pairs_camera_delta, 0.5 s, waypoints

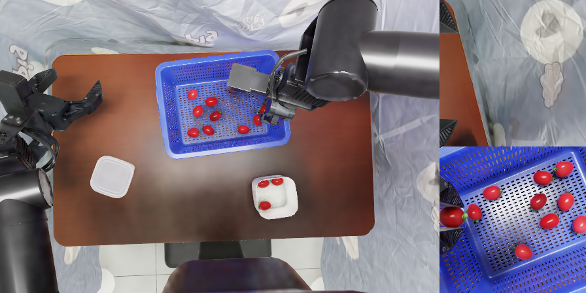R 125 -97 671, -7 3 100, 28 -96 5, 27. L -344 -177 619, 17 -76 62, 96 26 5, 103. Camera 788, 3 -2 -100

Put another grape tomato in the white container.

R: position x=+45 y=+181 z=-29 rotation rx=+1.3 ry=+0.0 rz=-15.8 grip=-4
